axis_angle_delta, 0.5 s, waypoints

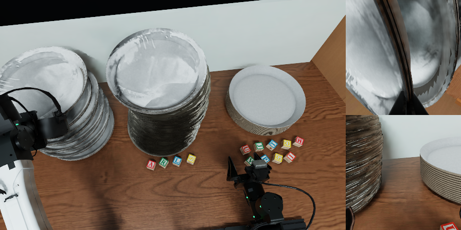R 243 -235 176, 99 6 -8, 6 -100 -6, 92. L 360 402 347, 58 33 -75, -77 -8 -63, 4. Camera 54 11 912, 46 -3 -89, -10 -99 -2

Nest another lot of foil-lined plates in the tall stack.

right rotation: -0.01 -1.00 0.02 0.1
left position: 0.0 -0.1 0.9; rotation: 0.67 -0.75 0.01 1.1; gripper: 0.0
